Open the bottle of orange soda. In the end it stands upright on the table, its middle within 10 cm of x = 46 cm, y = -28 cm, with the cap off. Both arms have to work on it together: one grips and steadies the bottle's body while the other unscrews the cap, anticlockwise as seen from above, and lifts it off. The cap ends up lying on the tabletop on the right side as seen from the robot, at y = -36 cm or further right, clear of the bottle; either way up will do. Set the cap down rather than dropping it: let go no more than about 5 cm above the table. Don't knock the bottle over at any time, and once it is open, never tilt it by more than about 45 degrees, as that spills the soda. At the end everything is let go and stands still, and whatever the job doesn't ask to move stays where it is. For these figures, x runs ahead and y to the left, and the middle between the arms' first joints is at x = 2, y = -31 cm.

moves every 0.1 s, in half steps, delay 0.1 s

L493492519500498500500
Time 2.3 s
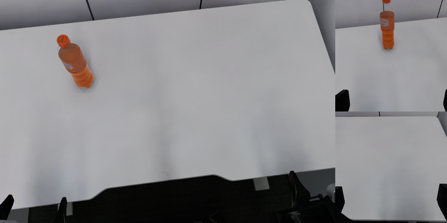C570 R578677283485550586599501516099 L435670266504546589600500495100

L487482539500496498500
L479472572502494498500
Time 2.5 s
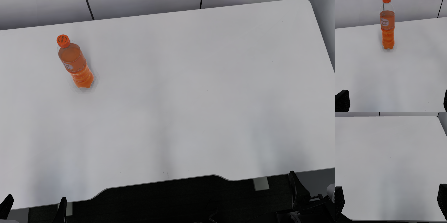C570 R578677283485550586599501516099 L435670267504547588600500495100

L472464593504492497500
L470462619506492497500
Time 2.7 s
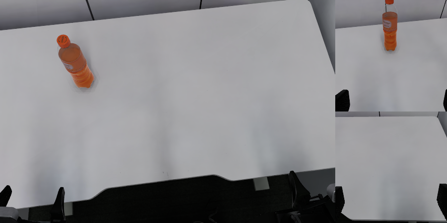C570 R578677283485550586599501516099 L433669273503548588600500497100

L470464637508492497500
L475478648510492499500
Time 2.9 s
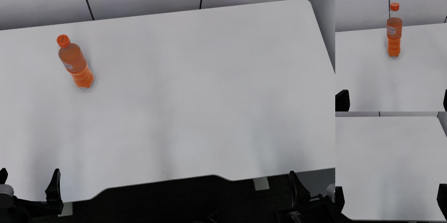C570 R578677283485550586599501516099 L430667282501548588600499499100

L480488653510494499500
L488504652512498502500
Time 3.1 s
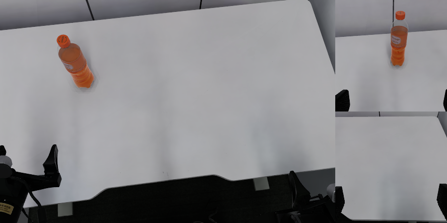C570 R578677283485550586599501516099 L428666294500547588600499501100

L494514653512498502500
L503530648512500502500
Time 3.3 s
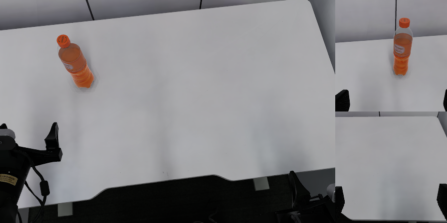C570 R578677283485550586599501516099 L427668306498546589600500502100

L508540642512502502500
L515556633512504500500
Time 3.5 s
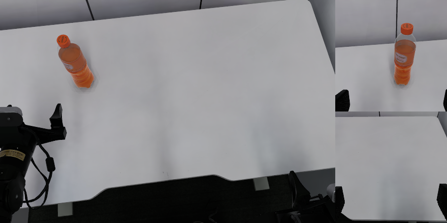C570 R578677283485550586599501516099 L427672318498545589600500502100

L518568627512506500500
L521576614512506500500
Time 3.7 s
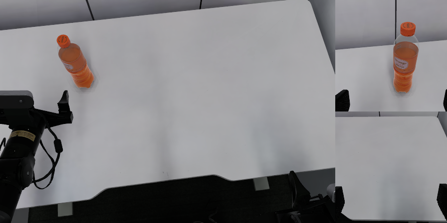C570 R578677283485550586599501516099 L427679329499545589600501501100

L525578602512506498500
L524574582512506498500
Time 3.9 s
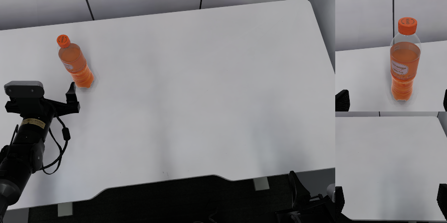C570 R578677283485550586599501516099 L429687338500544590600501499100

L522566565510506497500
L518550549510504497500
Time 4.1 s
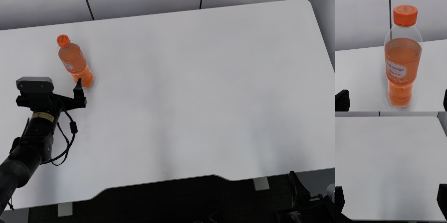C570 R578677283485550586599501516099 L430695344501543590600501498100

L515536536508504497500
L511516524506502499500
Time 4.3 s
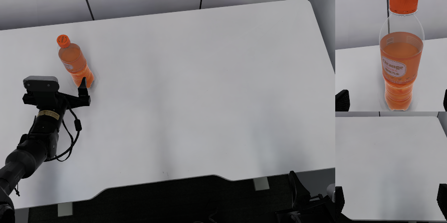C570 R578677283485550586599501516099 L431700347502542591600501497100

L508502515506502499500
L507494509
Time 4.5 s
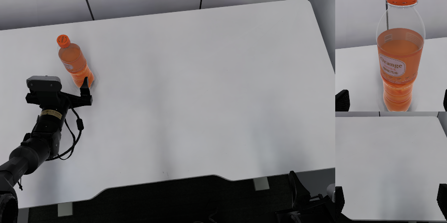C570 R578677283485550586599501516099 L432702349503541591600501497100

L507494509
L505494507
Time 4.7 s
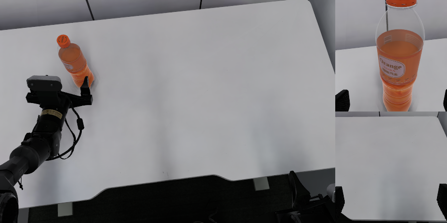C570 R578677283485550586599501516099 L432702349503541591600501496100

L505496507
L505496505
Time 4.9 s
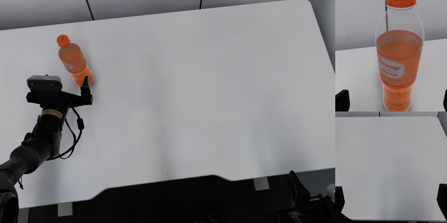C570 R578677283485550586599501516099 L432702349503540591600501496100

L503498504
L502498502
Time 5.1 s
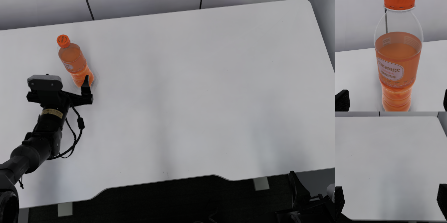C570 R578677283485550586599501516099 L432702349503540592600501496100

hold
hold
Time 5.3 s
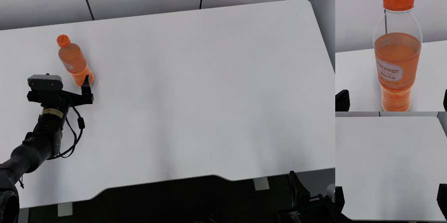C570 R578677283485550586599501516099 L432701350504539592600500496100

hold
L502506514
L504512529
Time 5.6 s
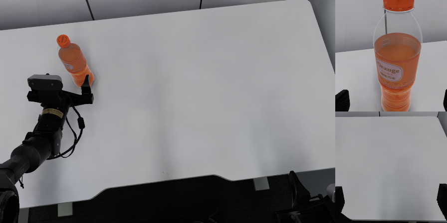C570 R578677283485550586599501516099 L432701350504539592600500496100

L505520551
L506526563502502500500
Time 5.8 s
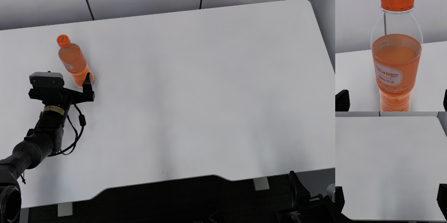C570 R578677283485550586599501516099 L433703353504539592600500495100

L503528567
L504528563504500499500
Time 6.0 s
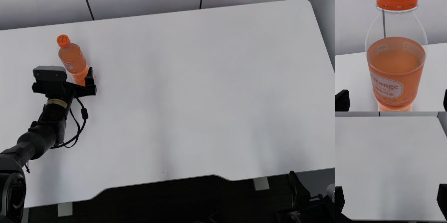C570 R578677283485550586599501516099 L434705359504539592600500495100

L502520549
L501516536504498501500
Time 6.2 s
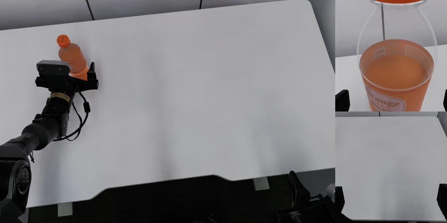C570 R578677283485550586599501516099 L434708364505538592600500495100

L499508520
L499502508
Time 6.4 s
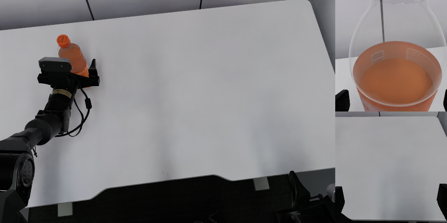C570 R578677283485550586599501516099 L434709367505537593600500495100

hold
hold
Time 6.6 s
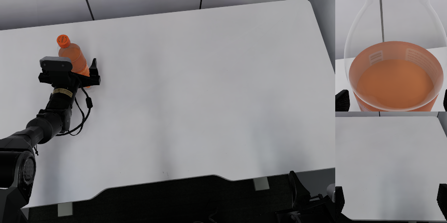C570 R578677283485550586599501516099 L434709367505537593600500495100

hold
L498498500502500500460
L498498500502500500460
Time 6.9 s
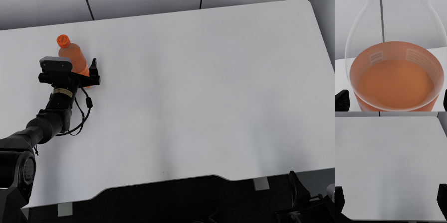C570 R578677283485550586599501516099 L434709367505537593600500495092

L498500500500500500460
L498502500498500500460
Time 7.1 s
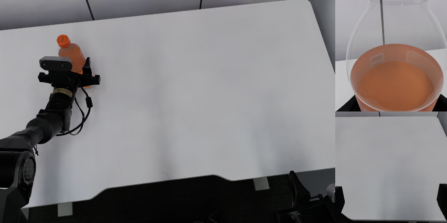C570 R578677283485550586599501516099 L434709367504536593600500495063

R493484505492502511500 L500502498498500500460
R489466511487506523500 L500500498498500500460
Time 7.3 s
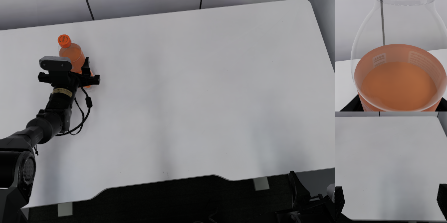C570 R578677283485550585599501516099 L434709367504536593600500495060

R477442525477510539492 L502484498500500500460
R467428536469512548492 L504470497500502502490
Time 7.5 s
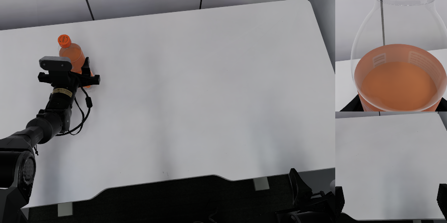C570 R577674284484552584599508514098 L434709367504536593600500495060

R448420556460518557490 L526450489501510508490
R436418570452524562493 L544430484506516513490
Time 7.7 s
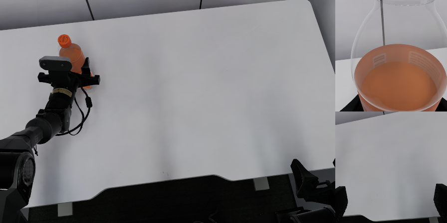C570 R574668288479557580597523509091 L434709367505538592600500495060

R422428585448528560491 L582420474515528522490
R414440590446530556494 L609412470526536530490
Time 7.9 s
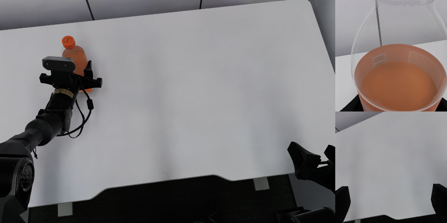C570 R569661294473563573591541499085 L438708364507542591599504491060

R405460591447534548492 L625416468532540532490
R404474590448536540494 L629424468534540531490
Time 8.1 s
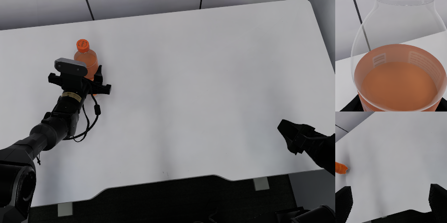C570 R561656301467569565583554484080 L447706360514542590597512479060

R396492587449536534492 L625432468535536527490
R390502583452534530494 L623438468533532523490
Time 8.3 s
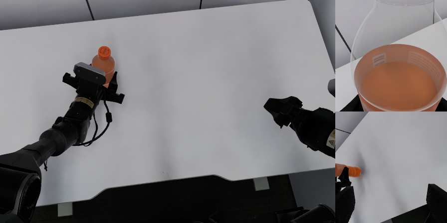C570 R553654309465574557574559468075 L458706356522540589592523467060

R384516574452534526493 L623442468534530521490
R382526567452534524495 L623446470532526516490
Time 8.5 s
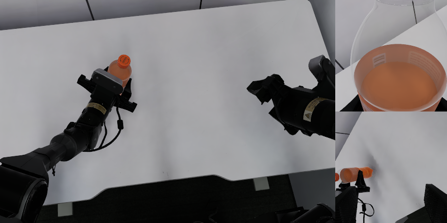C570 R544655317465579550565559453070 L468706352528539588586531459060

R384538555455532518494 L617452471531522512490
R387542548459530517500 L613462472527516510490
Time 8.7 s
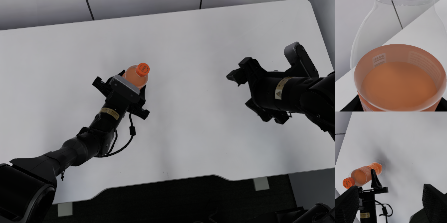C570 R534658323464583543556556439066 L479705349534537586580538453060

R401544535466526512495 L598464478524510505490
R414542525471524508500 L585460485520506501490
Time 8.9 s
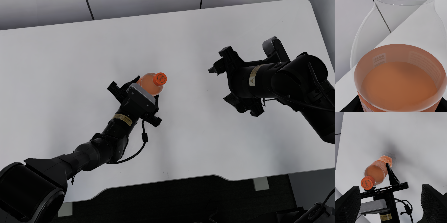C570 R525662327464586537548551429063 L488707345537537585575542449060

R433534516477518505500 L565450496521502497490
R450526510481514504500 L550444503521498493490
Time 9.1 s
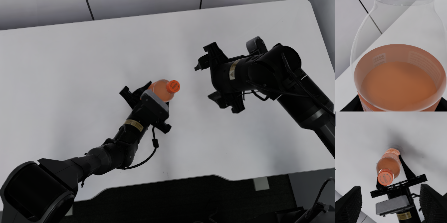C570 R518665329464588532542546422061 L495709342539538584572545447060

R471514502490508503500 L531442512519496490490
R486506498494502501500 L516442516519496490490
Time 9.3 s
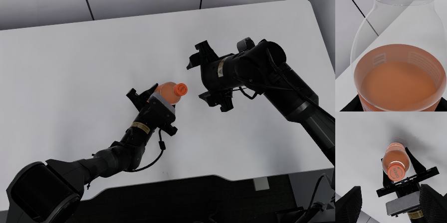C570 R515668330465589530539543418061 L498709341539538584571546447060

R492500497 L508442519517498490490
R494500497 L506442519519498490490
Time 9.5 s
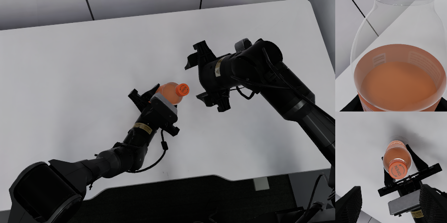C570 R514668330465589529538542418061 L499709340538537584572545447060

R496502497 L506442517517498490490
R496502497 L506442517517498490490
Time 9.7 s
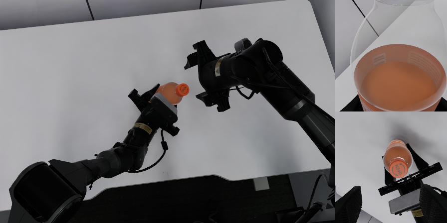C570 R514668330464589529538542418061 L499709341538537585572546448060

R496502497 L506448515515498492490
L503460510511500493490
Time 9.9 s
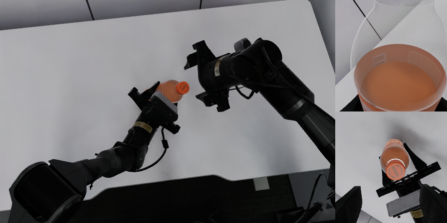C570 R514668330465589529538542417061 L499707342538534586573546449060

L503472504506500497490
L502488500
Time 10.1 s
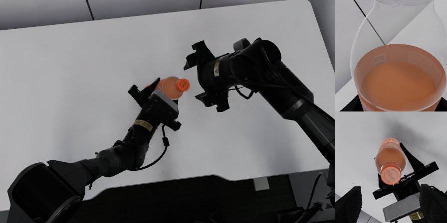C570 R513668330465589528538541417061 L500703343539530587574546451060

hold
hold
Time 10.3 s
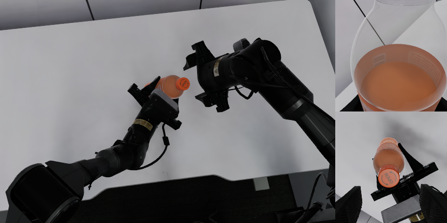C570 R513668330465589528538541417061 L500702343539529587574546452060

hold
R489516507500500500493
R478534511502500502494
